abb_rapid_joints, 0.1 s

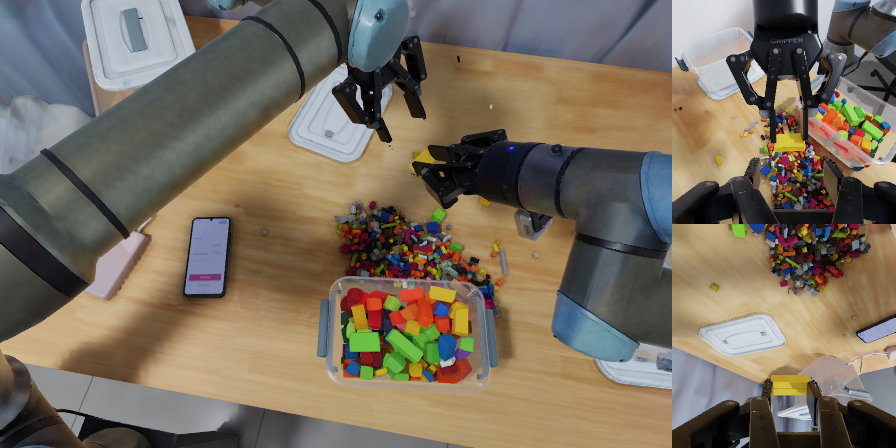R joints 87 -96 125 -152 -50 -45, 507 -67 278, 44 63 -64, -82 57 -1, 33. L joints 59 -64 68 -89 -130 -80, 544 -18 305, -39 -51 -77, -79 62 0, 60. Camera 151 3 804, 41 8 -91, 17 -98 0
T_ROB_R: MoveAbsJ [87.5,-95.7,124.8,-152.4,-50.1,-44.8], vmax, fine, tool0;
T_ROB_R: g_MoveTo 33.0;
T_ROB_L: MoveAbsJ [59.0,-64.1,67.9,-88.9,-129.7,-80.5], vmax, fine, tool0;
T_ROB_L: g_MoveTo 60.3;

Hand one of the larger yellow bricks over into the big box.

T_ROB_R: MoveAbsJ [91.7,-94.2,120.0,-154.1,-54.3,-36.1], vmax, fine, tool0;
T_ROB_R: g_MoveTo 0.2;
T_ROB_L: g_MoveTo 60.9;
